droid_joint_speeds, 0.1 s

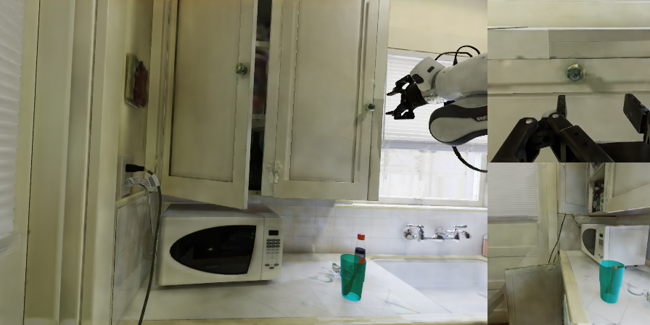R joints 18 -30 -47 -110 -47 180 -64, 515 -371 706, 90 -44 0, -1 0 -100, 60. Camera 89 503 476, 84 -54 0, -54 -84 5

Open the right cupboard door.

[0.93, 0.24, -0.83, 0.46, 0.39, -0.03, -0.36, 0.28]
